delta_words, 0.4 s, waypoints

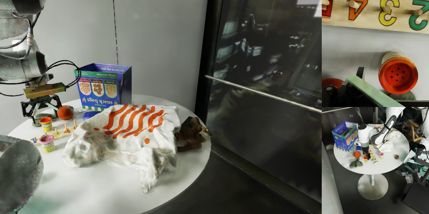R -510 443 747, 2 100 -2, -73 0 -68, 87. Camera 499, 1 44 90, 100 -3 0

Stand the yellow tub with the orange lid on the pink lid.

R left 4 down 10 away 3 tipaway 1 tipleft 1 open 1
